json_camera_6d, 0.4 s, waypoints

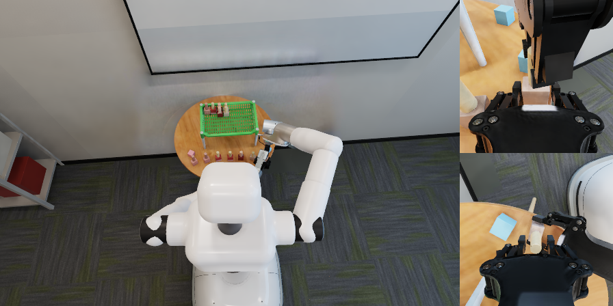R 194 1 1440, 2 47 88, -21 86 -46, 29. L 191 30 1483, 40 -50 77, 90 37 -22, 36. Camera 1340, -2 -48 -88
{"right": {"position": [0.194, 0.001, 1.440], "rotation": [0.978, 0.173, -0.117, -0.208, 0.863, -0.459], "gripper": 0.029}, "left": {"position": [0.191, 0.030, 1.483], "rotation": [0.172, -0.780, -0.601, 0.902, 0.370, -0.222], "gripper": 0.036}}

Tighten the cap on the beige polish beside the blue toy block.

{"right": {"position": [0.193, 0.001, 1.441], "rotation": [0.978, 0.174, -0.117, -0.208, 0.863, -0.460], "gripper": 0.000}, "left": {"position": [0.192, 0.030, 1.483], "rotation": [0.171, -0.782, -0.600, 0.902, 0.369, -0.224], "gripper": 0.000}}
